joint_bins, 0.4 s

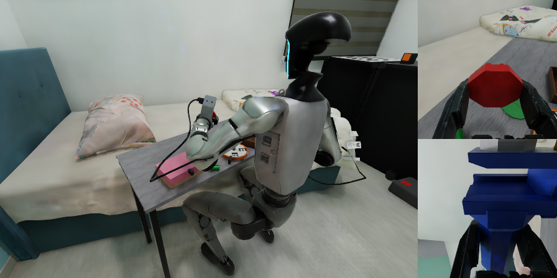R joints 24 -17 1 -36 105 -26 8, 251 -248 222, 91 -37 18, 22 6 -97, 40. L joints -26 44 -31 -9 -40 0 -12, 343 46 249, 67 -74 -11, -74 -64 -20, 58. Camera -272 501 563, 70 -51 -49, -59 -81 0

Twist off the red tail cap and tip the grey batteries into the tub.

159 116 163 113 130 78 136 0 128 128 128 128 128 128 128 54
